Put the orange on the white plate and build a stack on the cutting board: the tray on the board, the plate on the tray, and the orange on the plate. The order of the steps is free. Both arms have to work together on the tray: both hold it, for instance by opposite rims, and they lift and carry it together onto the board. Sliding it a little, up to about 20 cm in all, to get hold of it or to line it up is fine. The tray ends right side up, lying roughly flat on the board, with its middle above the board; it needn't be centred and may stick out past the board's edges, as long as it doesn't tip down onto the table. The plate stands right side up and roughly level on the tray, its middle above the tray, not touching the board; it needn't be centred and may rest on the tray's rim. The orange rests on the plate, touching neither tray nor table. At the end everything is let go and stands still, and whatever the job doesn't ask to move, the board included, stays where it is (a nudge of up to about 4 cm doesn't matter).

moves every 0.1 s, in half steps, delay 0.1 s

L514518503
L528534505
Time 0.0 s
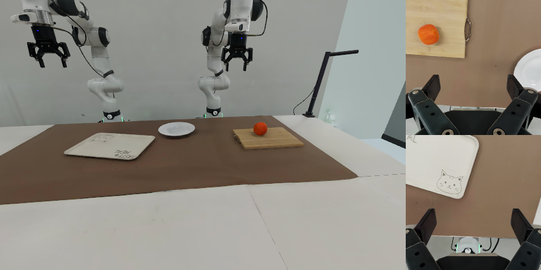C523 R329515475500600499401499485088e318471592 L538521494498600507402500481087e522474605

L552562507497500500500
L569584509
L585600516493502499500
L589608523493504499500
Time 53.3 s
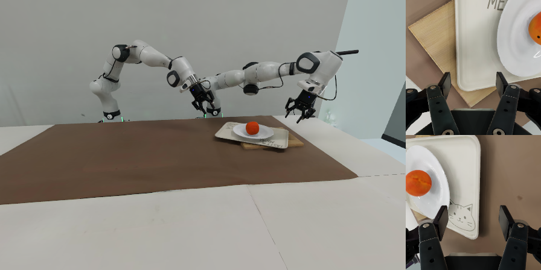C523 R508578516552582476425558533064e376499586 L617582491469593519414464535062e580537576

R475496514 L450454546470502465500e198122537
R476496516 L450456546471502466500e198122537
R478496514 L450458546471502466500e198122537
R482498510 L451458547471502466500e198122537
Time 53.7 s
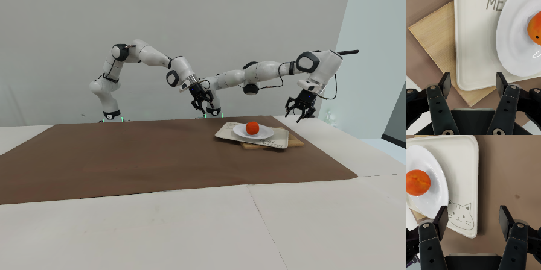C523 R507577517552582477425557534064e375498587 L616581491469593519414464536062e580537576

R487502507 L451458547471502466500e198122537
R489504506 L452458549471500466500e198122537
R490506504 L452458549471500466500e198122537
R493504504 L452458549471500466500e198122537
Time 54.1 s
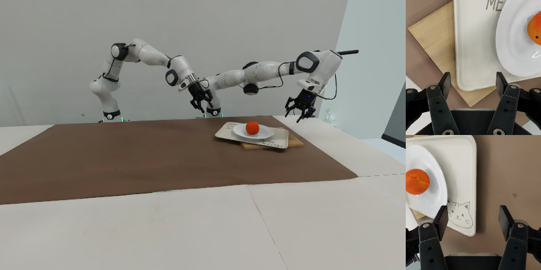C523 R506577517552582477425557534064e374497587 L616581490469593519414464536062e580537576

R493502504 L452458549471500466500e198122537
R493502504 L452458549471500466500e198122537
R493502504 L452458549471500466500e198122537
R493502504 L452458549471500466500e198122537
R493502504 L452458549473500465500e196122536
R493502504 L451458547473500465500e196122536
R493502504 L451458547473502465500e196122536
R494500503 L451458547473502465500e196122536
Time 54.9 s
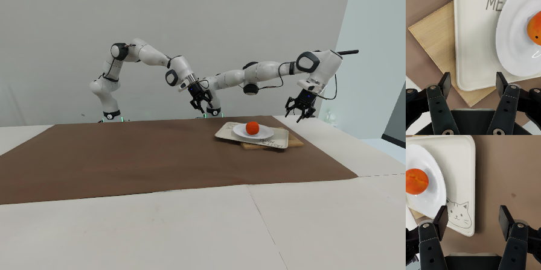C523 R506577517552582477425557533064e374497587 L616581491469593519414464536062e580537576

L451458547473502465500e196122536
L451458547473502465500e196122536
R500500500 L500500500500500500500
hold
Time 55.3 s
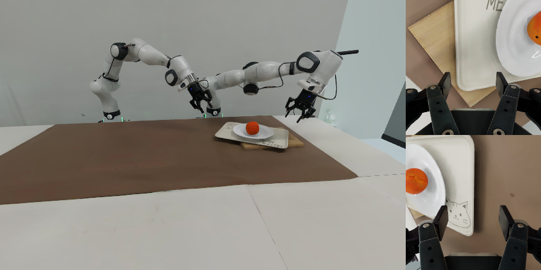C523 R505577518552583477424556533064e373496587 L616581491468593519414463535062e580537576

hold
hold
hold
hold
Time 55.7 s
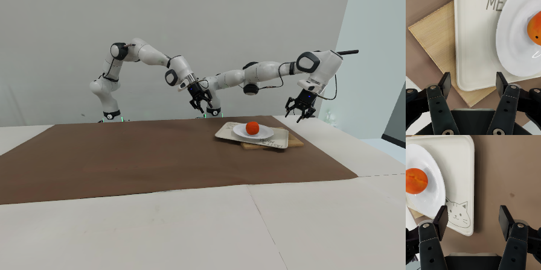C523 R505577518552583477424556533064e373496587 L616581491468593519414463535062e580537576

hold
hold
hold
hold
